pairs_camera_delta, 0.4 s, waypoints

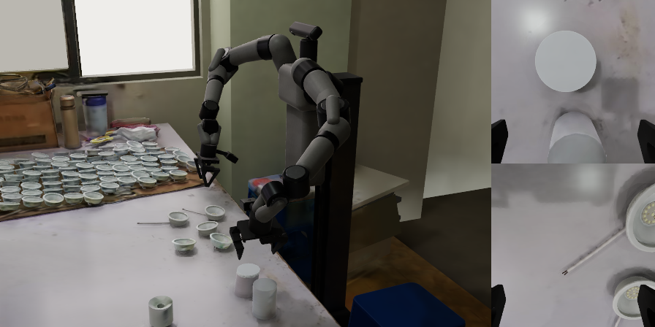R -147 59 1994, -14 96 26, 29 29 -91, 90. L 28 229 1430, -8 79 60, 95 -11 28, 89. Camera 849, 0 -94 -34

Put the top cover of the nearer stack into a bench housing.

R: position x=-54 y=-72 z=+113 rotation rx=+1.3 ry=+37.8 rz=+5.6 grip=+1 | L: position x=+0 y=+0 z=+0 rotation rx=-0.1 ry=+0.0 rz=+0.0
